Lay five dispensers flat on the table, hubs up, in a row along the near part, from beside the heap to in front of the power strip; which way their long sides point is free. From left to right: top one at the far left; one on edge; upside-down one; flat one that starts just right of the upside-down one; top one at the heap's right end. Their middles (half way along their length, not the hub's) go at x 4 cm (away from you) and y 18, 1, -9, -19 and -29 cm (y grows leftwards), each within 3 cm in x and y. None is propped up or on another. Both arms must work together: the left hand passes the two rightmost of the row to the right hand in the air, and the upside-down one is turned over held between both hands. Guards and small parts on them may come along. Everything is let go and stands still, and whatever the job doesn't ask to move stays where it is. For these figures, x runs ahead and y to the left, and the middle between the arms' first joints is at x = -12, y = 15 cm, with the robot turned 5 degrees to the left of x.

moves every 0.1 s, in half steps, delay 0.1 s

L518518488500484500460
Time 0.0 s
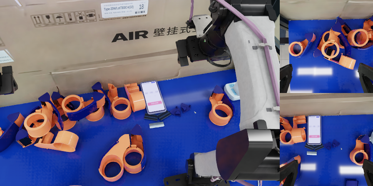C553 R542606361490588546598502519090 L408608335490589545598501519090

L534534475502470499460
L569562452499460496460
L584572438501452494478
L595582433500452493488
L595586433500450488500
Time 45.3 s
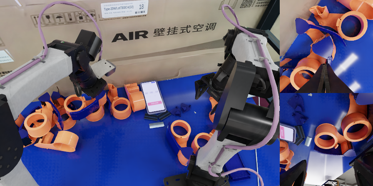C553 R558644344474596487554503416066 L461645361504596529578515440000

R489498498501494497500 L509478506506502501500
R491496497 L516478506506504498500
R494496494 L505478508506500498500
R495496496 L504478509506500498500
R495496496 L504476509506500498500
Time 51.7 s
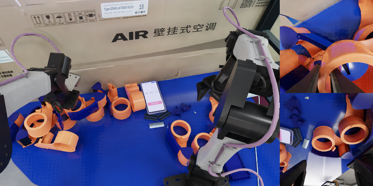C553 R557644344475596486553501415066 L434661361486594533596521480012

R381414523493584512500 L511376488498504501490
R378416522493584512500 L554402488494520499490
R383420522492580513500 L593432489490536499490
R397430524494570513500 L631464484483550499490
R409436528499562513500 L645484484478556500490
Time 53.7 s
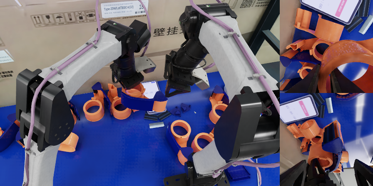C553 R523623349465594502495500400066 L493641364504598518556513418012

L502496496
hold
hold
hold
hold
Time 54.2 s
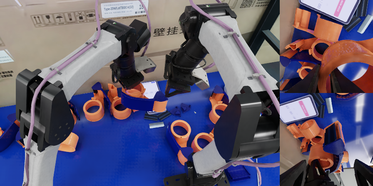C553 R523623349465594502495500400066 L493641364505598517556512418012

hold
R491514504504502502500
R479530509507506503500
R472544504505506504500
R469546501505508504500
R472544501508506505500
R475544502507506503500
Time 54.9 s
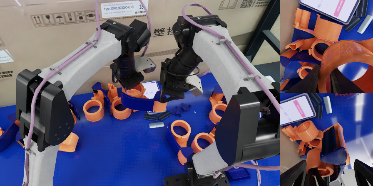C553 R520631348464593501493498400066 L493641364505598517556511418012

R481542496501502502500
R487538492498502501500
R493524493
R495512496
R494500499
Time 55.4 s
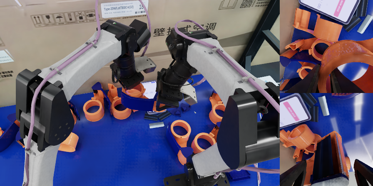C553 R518639347464593499492496400066 L493641364505598517556511418012

R494500499
R495500496
R495500496
R497498495
R499498496
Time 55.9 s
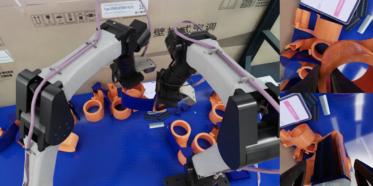C553 R517639347464593500492497400066 L493641364505598517556511418012

hold
hold
hold
hold
R498500501500500500460
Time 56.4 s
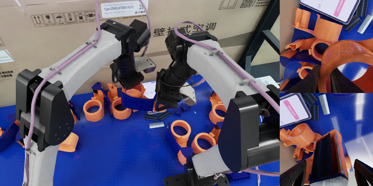C553 R517639347464593501492497400066 L493641364505598517556511418012

R498502501500500500460
R498502501500500500460
R500500500502496499460
R500500500502494499460
R500500500502494499460
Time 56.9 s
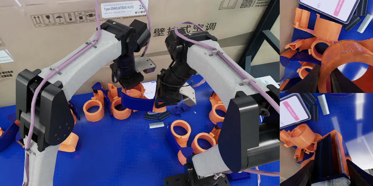C553 R517639347464593501490497401042 L493641363505598517556511418012

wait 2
L498498501500498500523
L498498501500498500523
L501498502500500500519
hold
R504500502497508499490
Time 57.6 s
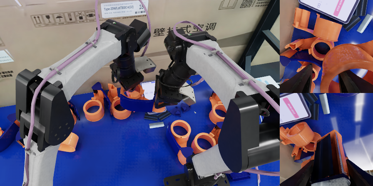C553 R517639346464593500496499400042 L493640363505598517556511418034

R504500502497508499490
R504500502497508499490 L490474485495498503500
R504500502497508499490 L483444470490498507500
R501500502497506499490 L474420474495486503500
L464424478497474502500
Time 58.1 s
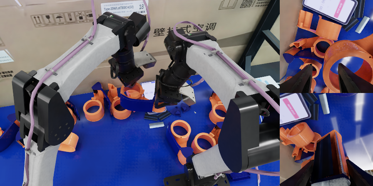C553 R517639346464593500494498400042 L493632363507598520557512419034

L423482476494444502500
L385522477493420500500
R537496480498510497490 L347548466489404502500
R574496459497520495490 L339540469497398502500
R615496439498534494490 L346536469501398502500
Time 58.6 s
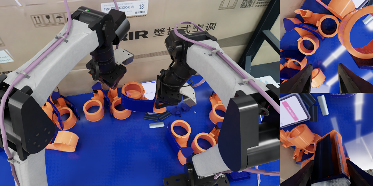C553 R519639346464593501489496401042 L475630356499599514583508445034

R638500422498540494490 L348538465499400503500
R645510422498542494490 L347544463498400504500
R646518427498542494490 L345546463497400507500
R644530432497540495490 L344546458495402508500
R643538438498540497490 L346546457495404508500
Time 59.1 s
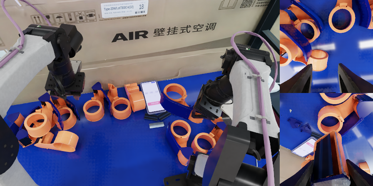C553 R550639335471594515449498414042 L443638348491599507599508507034

R649546443501542494490 L352544456495410508500
R658552450503544491490 L359542456494416509500
R660554453505544490490 L380540459492428510500
R661552455504544488490 L398538461491440508500
R641546460504538488490 L429534465489458505500
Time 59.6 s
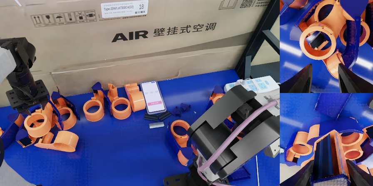C553 R583648322479595524418496443042 L415644340488599498579511560034

R631534467505534485490 L449530466487472502500
R585526476505524492490 L474526474487484502500
R546526482503516501490 L486526478487492502500
R514516493502506503490 L494524483487496502500
R504508499 L495524482487498502500
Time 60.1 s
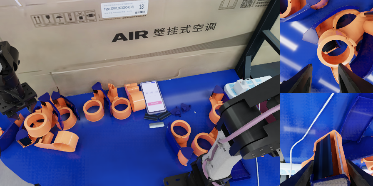C553 R601656315486595527407497463041 L408645338488599496569511572034

L495524482487498502500
L495524482487498502500
L495520484489500502500
L495510489492500503500
L496502493
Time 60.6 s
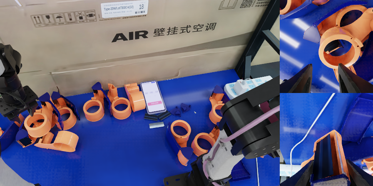C553 R601656315485595527407496463041 L408648336488599491568515572034

L496500498
hold
hold
hold
hold
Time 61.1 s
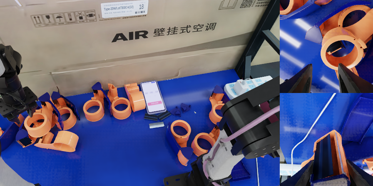C553 R601656315486595528407497463041 L407649336487599490568516571034

hold
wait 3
R494500502499514498490 L493514504504500502500
R489500505498528497490 L489528509508500505500
R487500506497530495490 L486542504506502506500
R492492505497526492490 L486546504506502506500
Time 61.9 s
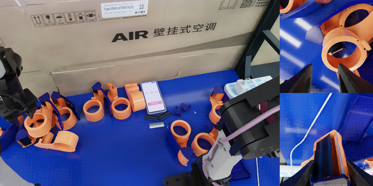C553 R600657315487595529405496469041 L407651335487599489568517572034

R502506506497516492490 L486546507506502506500
R503522505498510494490 L487546509506504506500
R502534503498504497490 L492544503502504503500
R504538502 L499542496500504500500
R507538503 L499528498
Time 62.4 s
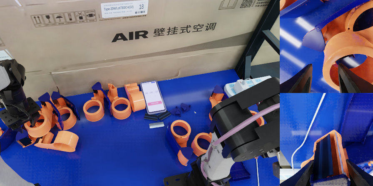C553 R599660315491595529403498477041 L405660333485598488567519572034

R507538503 L499516503
R507536503 L498506508
R507534503 L498504508
R505532504 L499504506
R505532504 L501504504
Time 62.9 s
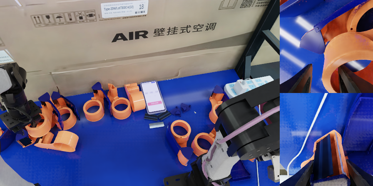C553 R599668315491595529403498477041 L405662332485598488567519572034

R505530504 L499504503
R504528502
R503524501497502499490
R501518502
R500512500
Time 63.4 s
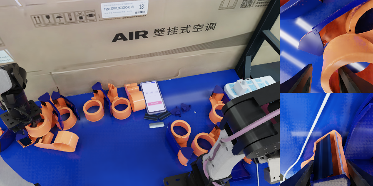C553 R599673315491595529403498477041 L405663333485598489568518571034

R498508501
R498504501
hold
hold
hold
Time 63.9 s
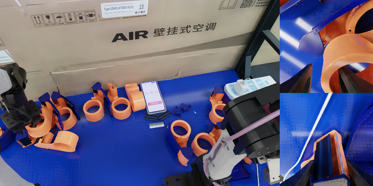C553 R599674315491595530403498477041 L405663333485598489568518571034

hold
hold
hold
hold
hold
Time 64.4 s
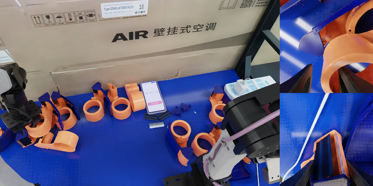C553 R599674316491595529403498478041 L405663333485598489568518571034

hold
hold
R502500499500500500522 L503500501499500498465
R500500500500500500522 L503500501499500498465
R500500500500500500520 L502500499499500498486
L500500500498500501488
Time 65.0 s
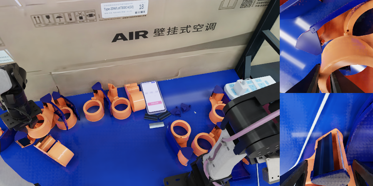C553 R599674316491595529403498478062 L405663333486598489568518571012

L500500500498500501488
L500500500498500501488
R493462490501498504500 L503460491494500499490
R486424478499498510500 L505422482492500498490
R486390475499500510500 L511390491496504498490
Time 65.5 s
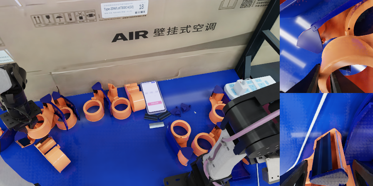C553 R598673315490595529403496477062 L405661332486598487568519571012

R486376475498504508500 L516378499504508499490
R462372496498504511500 L561422484508528497490
R444368517497504514500 L602468467507544493490
R442372528497502509500 L639502453506558491490
R450380533499502506500 L648516452507560488490
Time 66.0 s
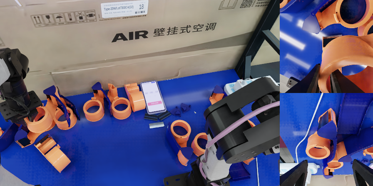C553 R598649316492595529402498478062 L415648330485598490578518560012

R464418521499502506500 L646516457511558488490
R477446515499502503500 L645516463513556487490
R486474507 L639516464512554485490
R492484503 L635516465512550485490
R497486499 L616514470510540486490
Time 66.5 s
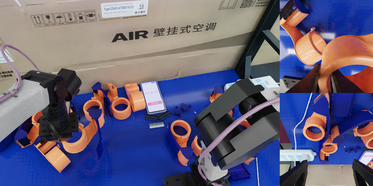C553 R593636321491595529403498477062 L444653318487599494597514519012

R499486498 L604512473508534487490
R500486500 L573506481506524491490
R500488500 L550504484503518493490
R499492498 L528502491502508496490
L516502499
